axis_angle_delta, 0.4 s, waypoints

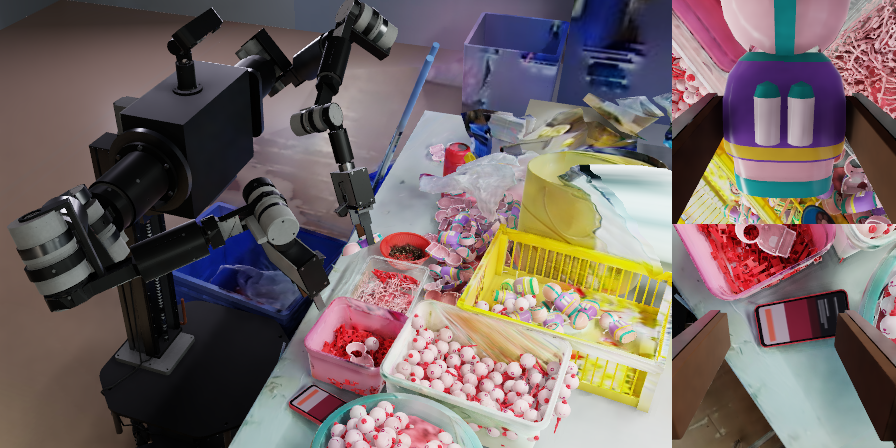R 478 -406 312, 18 29 -94, 84 -54 0, 44. L 480 -78 233, 39 -31 -87, -56 67 -49, 48. Camera 921 -1469 1271, -29 77 -56, 94 35 0

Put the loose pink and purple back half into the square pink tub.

right position: 0.0 0.0 0.0; rotation: 0.22 0.45 -0.86 0.1; gripper: 4.3
left position: 1.1 -7.4 -3.8; rotation: -0.65 0.52 0.55 20.4; gripper: 3.1
